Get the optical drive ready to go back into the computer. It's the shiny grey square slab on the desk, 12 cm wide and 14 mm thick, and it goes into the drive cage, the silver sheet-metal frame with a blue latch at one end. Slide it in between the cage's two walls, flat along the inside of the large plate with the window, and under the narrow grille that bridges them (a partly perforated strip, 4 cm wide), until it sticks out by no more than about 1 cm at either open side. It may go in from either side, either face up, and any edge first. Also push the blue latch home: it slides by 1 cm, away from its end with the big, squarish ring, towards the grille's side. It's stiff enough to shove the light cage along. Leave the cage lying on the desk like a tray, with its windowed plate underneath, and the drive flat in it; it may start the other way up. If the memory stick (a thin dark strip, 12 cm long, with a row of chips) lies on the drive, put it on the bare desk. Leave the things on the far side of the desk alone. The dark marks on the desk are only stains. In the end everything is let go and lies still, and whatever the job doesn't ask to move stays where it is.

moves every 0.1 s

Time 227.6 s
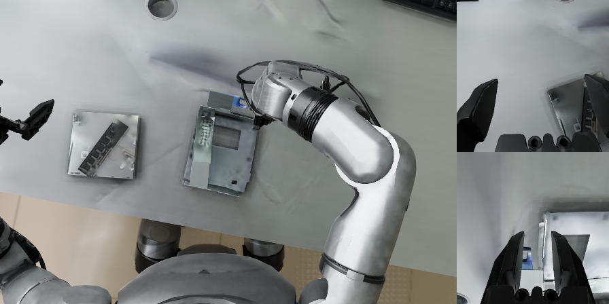C582 R538663292506600503481504402026e544592260 L429636288533557575593495463084e429637227

R499480495e495478495
R500495494
R501504494497501501500
R500502497
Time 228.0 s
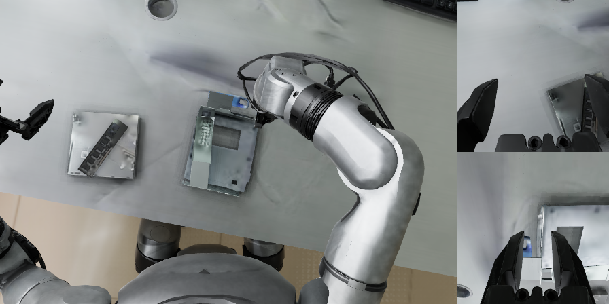C582 R538660292506600502481503402026e543587259 L429636288533557575593495463084e429637227

R499502497
R499501498
R499501498
hold
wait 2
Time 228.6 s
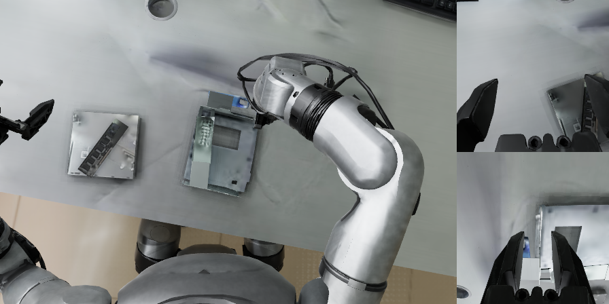C582 R538660291505600501481502402026e544587258 L429636288533557575593495463084e429637226

hold
hold
R501500496502500508534 L509510492496503503468
R502500492503500515534 L518519484493507506468
R499499492503499514519 L518518485493507505482
